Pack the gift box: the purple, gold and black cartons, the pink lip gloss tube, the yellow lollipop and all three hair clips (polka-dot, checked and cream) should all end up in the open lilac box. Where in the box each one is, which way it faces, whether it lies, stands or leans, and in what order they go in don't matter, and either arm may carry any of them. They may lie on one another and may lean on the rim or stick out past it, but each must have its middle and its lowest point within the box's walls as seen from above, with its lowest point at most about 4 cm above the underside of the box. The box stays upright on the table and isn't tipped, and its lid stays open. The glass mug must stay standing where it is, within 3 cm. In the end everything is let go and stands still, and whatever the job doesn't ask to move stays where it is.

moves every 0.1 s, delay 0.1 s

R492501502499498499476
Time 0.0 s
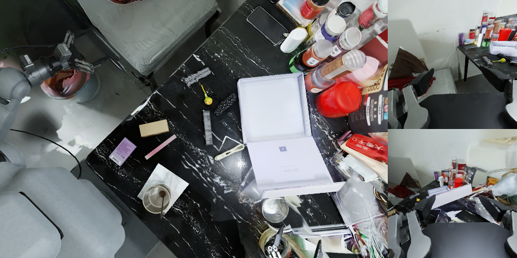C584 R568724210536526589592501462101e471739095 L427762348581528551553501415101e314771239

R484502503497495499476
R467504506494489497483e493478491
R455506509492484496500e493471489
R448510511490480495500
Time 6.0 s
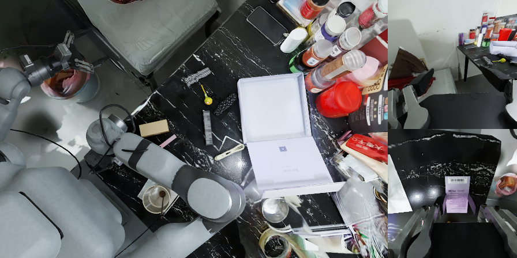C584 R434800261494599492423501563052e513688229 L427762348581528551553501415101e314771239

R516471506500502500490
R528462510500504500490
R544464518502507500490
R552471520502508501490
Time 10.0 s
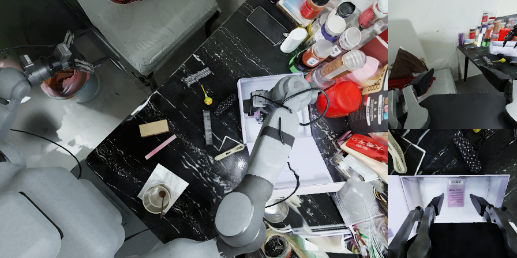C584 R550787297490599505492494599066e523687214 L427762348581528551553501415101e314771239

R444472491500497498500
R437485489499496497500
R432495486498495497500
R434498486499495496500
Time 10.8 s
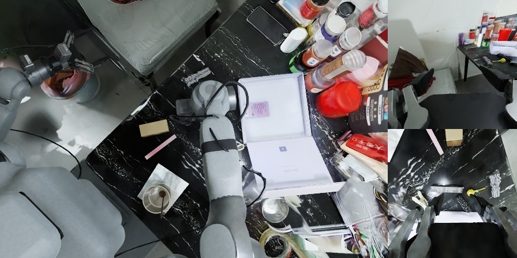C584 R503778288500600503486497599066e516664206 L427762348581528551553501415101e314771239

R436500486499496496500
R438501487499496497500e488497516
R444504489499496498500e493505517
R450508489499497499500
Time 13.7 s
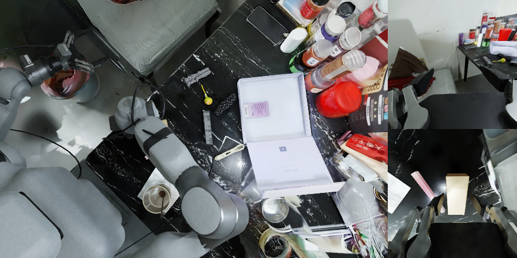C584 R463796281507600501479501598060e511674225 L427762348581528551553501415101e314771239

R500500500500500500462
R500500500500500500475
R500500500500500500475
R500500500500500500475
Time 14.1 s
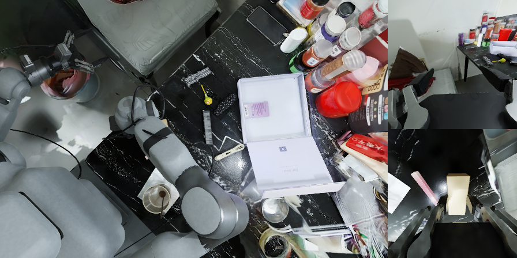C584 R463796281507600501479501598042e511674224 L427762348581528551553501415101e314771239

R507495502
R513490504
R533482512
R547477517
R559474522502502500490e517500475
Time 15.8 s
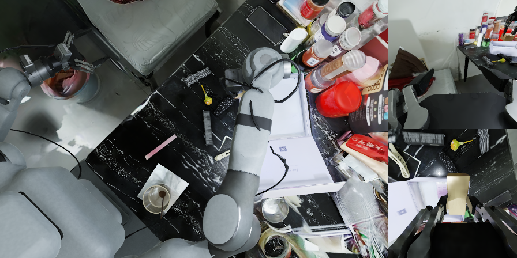C584 R544769310506600507488494599042e517678219 L427762348581528551553501415101e314771239

R522542508
R509541505
R505536502
R502528501
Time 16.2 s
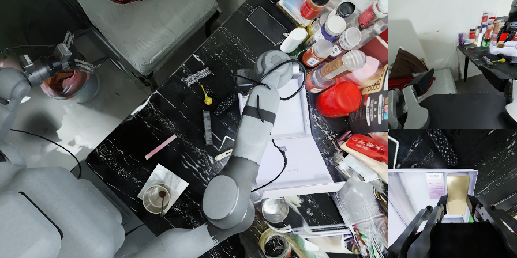C584 R552786313507600507490494599042e517690225 L427762348581528551553501415101e314771239

R500522501
R500514500
R500509500
R501503500
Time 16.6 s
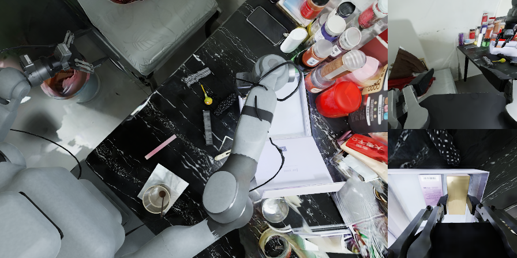C584 R552794313507600507490494599041e517695227 L427762348581528551553501415101e314771239

hold
hold
hold
R500499501501500500514
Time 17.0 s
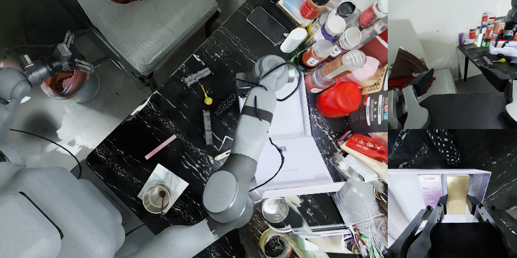C584 R552795313507600506490494599041e517695227 L427762348581528551553501415101e314771239

R500499501501500500509
R500493499500501500507
R500488500
R497474502
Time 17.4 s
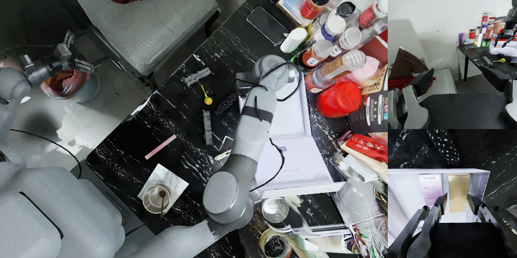C584 R552793313507600507491494599050e517694227 L427762348581528551553501415101e314771239

R494463503
R479459510502496498500
R464463515502493496500
R448485519502489493500
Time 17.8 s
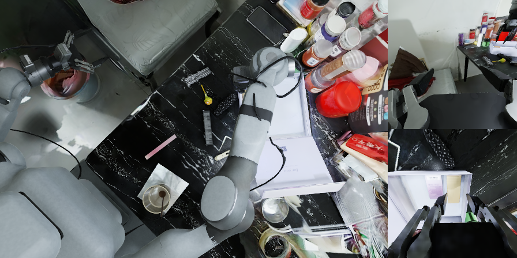C584 R547779315509599508489493599050e516686225 L427762348581528551553501415101e314771239

R442503521503485491500
R438513517503483491500
R442512516503484491500e493496505
R448511514503487493500e496504507
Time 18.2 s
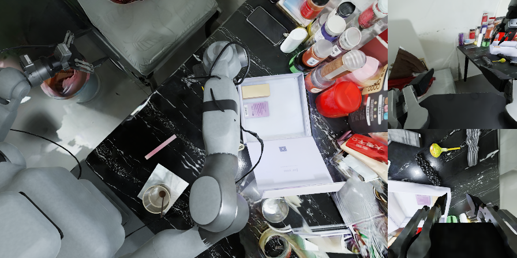C584 R527778324521597516469491595050e511678227 L427762348581528551553501415101e314771239

R448513515503489496500
R461514511502492497500
R470514508501495498500
R484513504e505518504
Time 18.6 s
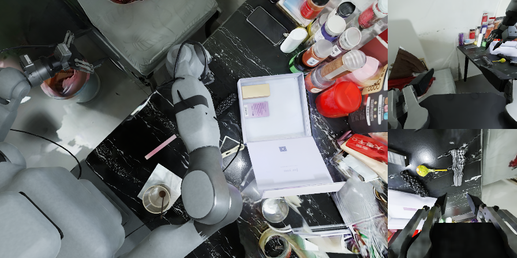C584 R510783330525594523456490589050e509679231 L427762348581528551553501415101e314771239

R490512501e509522501
R493509499
R497503500
R499500500
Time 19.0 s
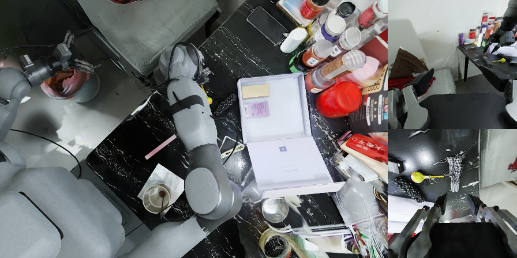C584 R507786331525594523455490589050e510685232 L427762348581528551553501415101e314771239

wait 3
R500510499
R500519499
R500526498
R500526499e508525501
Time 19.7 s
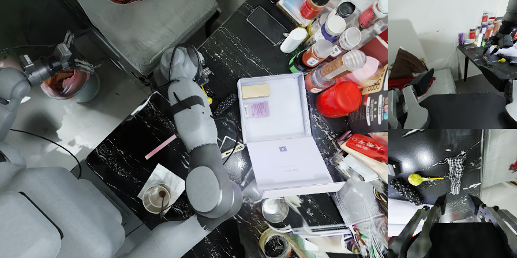C584 R507791331525594523455490589050e510687232 L427762348581528551553501415101e314771239

R499519500e508525499
R497513499
R499504501
hold
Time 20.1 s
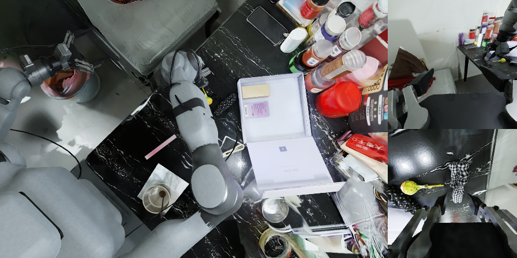C584 R507798331525594523455491589050e512694233 L427762348581528551553501415101e314771239

hold
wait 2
R503494501
R506487501
R524484504499499495500
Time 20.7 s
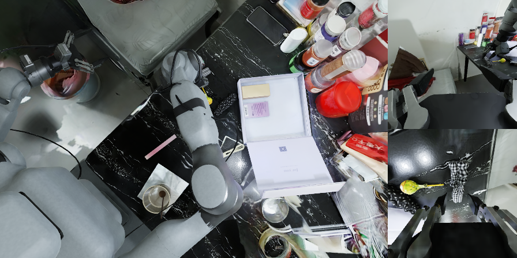C584 R507797331525594523455490589050e512694233 L427762348581528551553501415101e314771239

R539484506498498490500e498501502
R544492506498499488500e498507504
R538500507498499491500
R533506504497499492500
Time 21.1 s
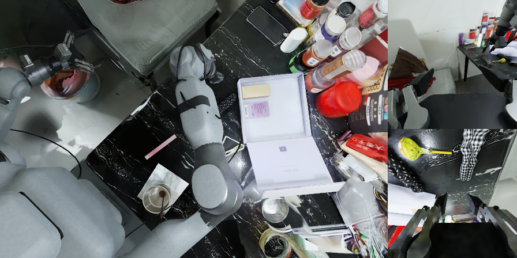C584 R522791333536591522452498588050e512694233 L427762348581528551553501415101e314771239

R530508504498499493500
R520512503499499495500
R513514501499500497500e501518502
R506512501e503519500
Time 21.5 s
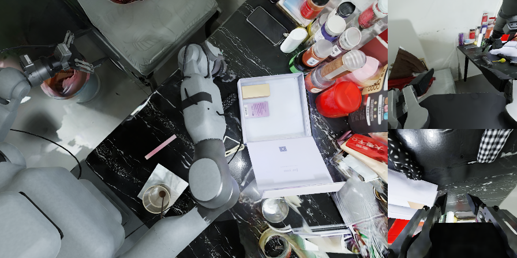C584 R533795335545587520451505587050e510697236 L427762348581528551553501415101e314771239

R500510500
R500504499
hold
hold
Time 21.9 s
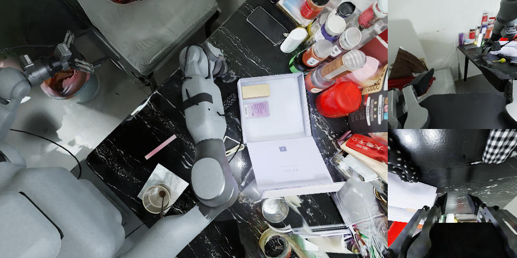C584 R534798335545587520451505587050e511701236 L427762348581528551553501415101e314771239

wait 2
R499490500
R499481500
R482467499501500502500
R465461495501501504500
R452472496503501510500
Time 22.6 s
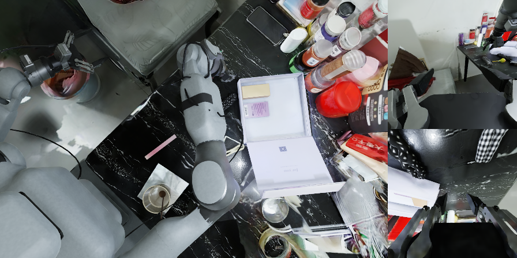C584 R530789334543588519452504588050e512698234 L427762348581528551553501415101e314771239

R448486495504501515500
R458497492503501513500
R464499495503501509500
R477505497501500505500
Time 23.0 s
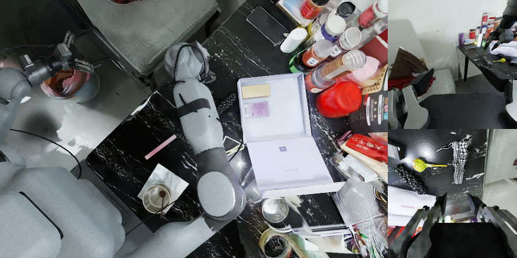C584 R511784332528593523455492589050e514694230 L427762348581528551553501415101e314771239

R488510498
R496508499
R498503500
hold
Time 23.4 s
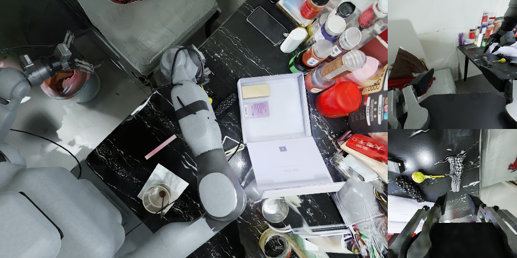C584 R507786331525594523455490589050e515696230 L427762348581528551553501415101e314771239

hold
R499509501
R499519501
R499526499
R499526499
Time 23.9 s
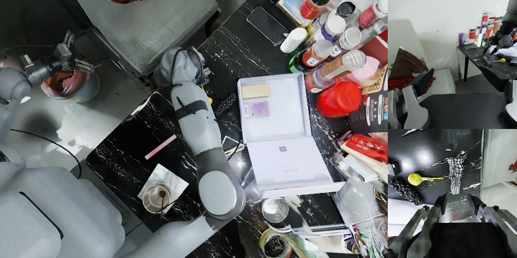C584 R507791331525594524455490588050e515697230 L427762348581528551553501415101e314771239

R499519499
R499512499
R500505501
hold
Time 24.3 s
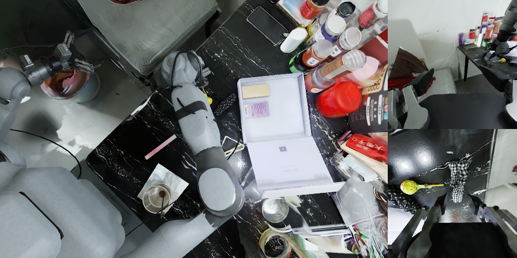C584 R507797331525594523455490589050e515701231 L427762348581528551553501415101e314771239

hold
hold
hold
R500500500500500500460
R500500500500500500460
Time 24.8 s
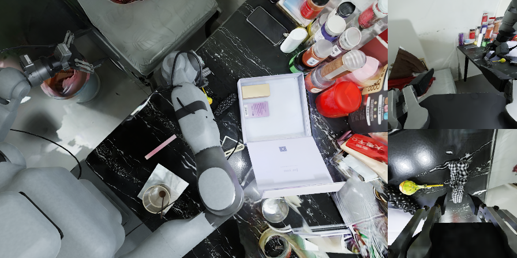C584 R507798331525594523455490589044e515701231 L427762348581528551553501415101e314771239

R500500500500500500469
R500500500500500500487
R500500500500500500487
R500500500500500500487
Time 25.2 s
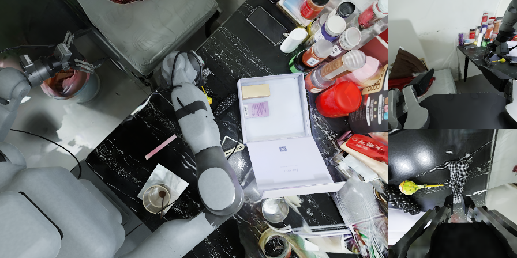C584 R507798331525594523455490589021e515701231 L427762348581528551553501415101e314771239

R500491500
R501482499
R510462498
R520449497
R541451495502504500490
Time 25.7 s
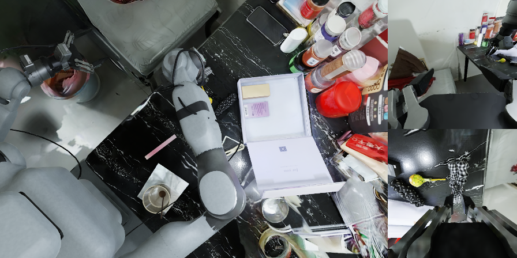C584 R509788330525594523454491588021e516697229 L427762348581528551553501415101e314771239

R555462491502507500490
R566477487501510500490
R567485488501511500490e507489485
R568490486501512501490e505490488
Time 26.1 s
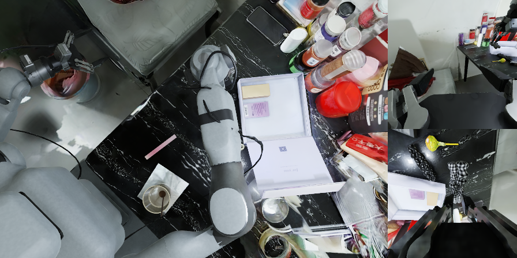C584 R530776326526594522463489592021e520691222 L427762348581528551553501415101e314771239

R571488486501512500490
R571488486501512500490
R569490486501512500490
R566502486501512500490
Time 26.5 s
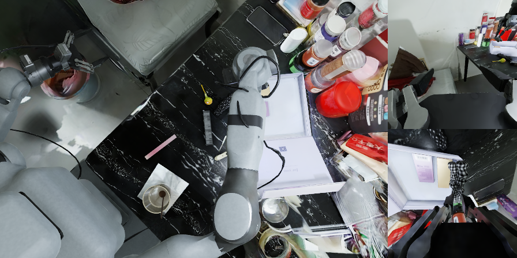C584 R558771321529594519477488597021e522690219 L427762348581528551553501415101e314771239

R562513487501511500490
R544529491501507500490
R531539494500506500490
R516541496
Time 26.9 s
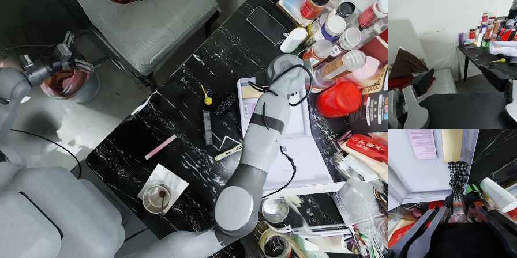C584 R579778317531593517489486598021e521697222 L427762348581528551553501415101e314771239

R508537499
R505528499
R503524499
R501515499
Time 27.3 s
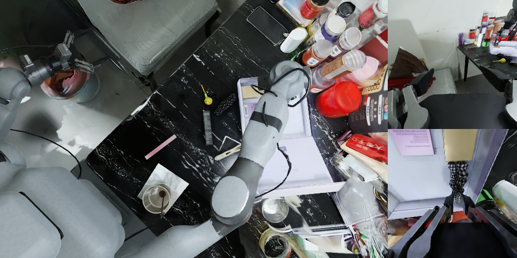C584 R583792317532594516491486599021e520705225 L427762348581528551553501415101e314771239

R501510499
R501504500
hold
hold
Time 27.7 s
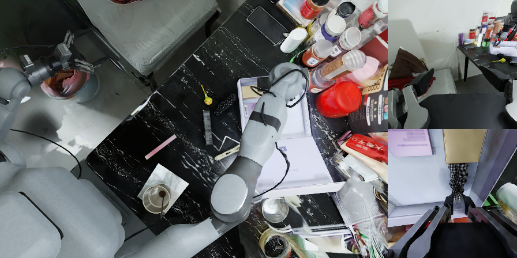C584 R583796316531594515491487599021e519707226 L427762348581528551553501415101e314771239

hold
R500499500500500500530
R500499500500500500530
R499494500500500500523
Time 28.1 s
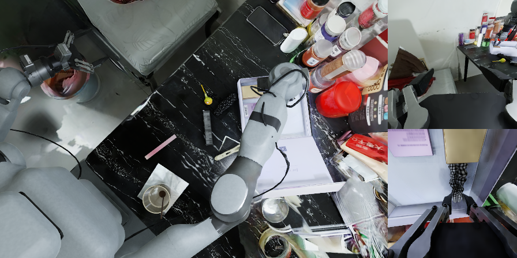C584 R583796316531594515491487599035e520707226 L427762348581528551553501415101e314771239

R498489500500500500506
R489478497
R480471494
R461472493500494501500
